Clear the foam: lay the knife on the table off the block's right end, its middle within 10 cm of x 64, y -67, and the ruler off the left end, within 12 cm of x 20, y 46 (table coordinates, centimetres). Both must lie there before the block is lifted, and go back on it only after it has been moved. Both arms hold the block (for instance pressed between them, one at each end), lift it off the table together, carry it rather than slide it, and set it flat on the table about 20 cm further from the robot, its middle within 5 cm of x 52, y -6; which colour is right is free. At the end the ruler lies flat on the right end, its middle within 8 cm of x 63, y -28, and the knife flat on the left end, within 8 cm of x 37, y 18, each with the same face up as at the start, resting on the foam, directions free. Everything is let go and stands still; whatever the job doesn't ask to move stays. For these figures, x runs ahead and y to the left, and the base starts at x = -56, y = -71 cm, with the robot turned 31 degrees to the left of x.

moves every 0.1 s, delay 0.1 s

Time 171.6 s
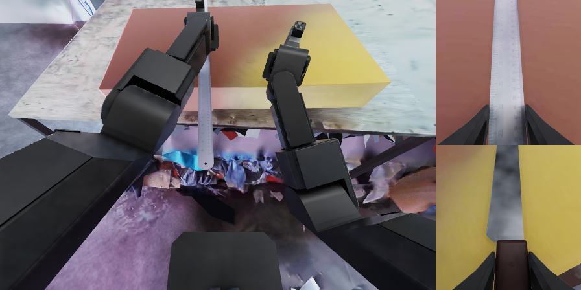C560 R547591361525572565593500464035e560595268 L485593405499572569600500502037e453560301

R525470498505498499490 L461469521504499500490
R530474498505498500490 L454470523504498501490
R533478496504500500490 L456470524504498500490
R523483497504501501490 L470470519505498499490
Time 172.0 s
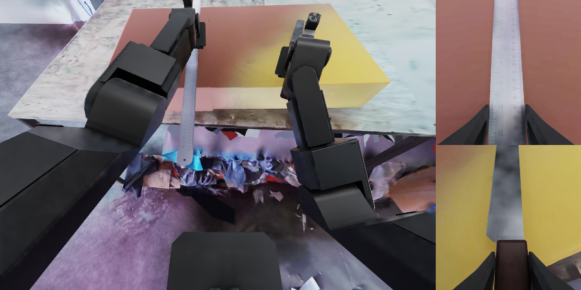C560 R557585360524571567595499467035e567595267 L472593409498573568600502501037e448558302

R522488496504499501490 L470469515505498499490
R524490495503497501490 L469470514505499499490
R537491493503499499490e520502488 L459469515505499499490
R528490495e511502491 L466469514505498499490
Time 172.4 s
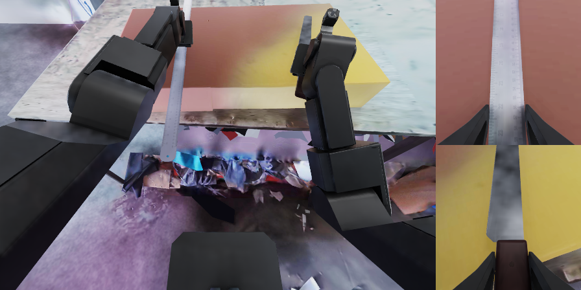C560 R566583358522570569596499471035e574595265 L461593411499574568600501500037e442555303

R522491495502500502490 L465469512505497499490
R523491496502498501490 L469468510505499499490
R537491494503500499490 L461468510505499499490
R529492495 L467468510506498499490
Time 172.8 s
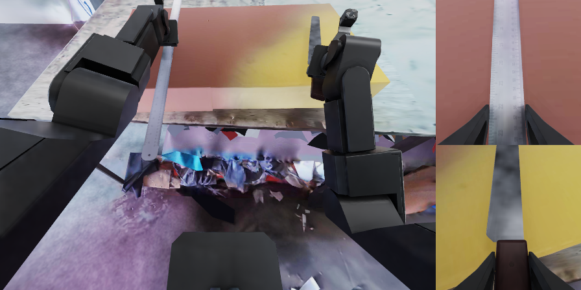C560 R574583357519570569597500474035e580595261 L449593411498574567600501502037e435554302

R525492495503500500490 L467467509506498499490
R523491496503497501490 L471468508506499499490
R536491493502499499490 L464468507506499499490
R529491495 L471468507506499499490
